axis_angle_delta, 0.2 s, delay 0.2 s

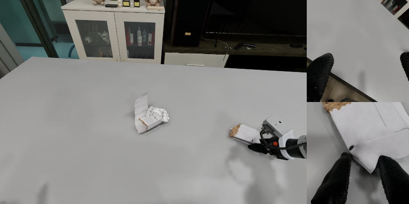R 335 -321 12, 53 30 -80, 49 -87 0, 30. L 112 380 123, 94 11 -32, 27 -79 55, 77. Camera 68 32 451, 72 0 -70, 4 -100 3

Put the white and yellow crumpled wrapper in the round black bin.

right position: -1.2 5.2 5.8; rotation: 0.52 -0.85 -0.01 8.5; gripper: 2.7
left position: 10.2 -8.7 2.9; rotation: -0.31 -0.44 -0.84 27.8; gripper: 7.8
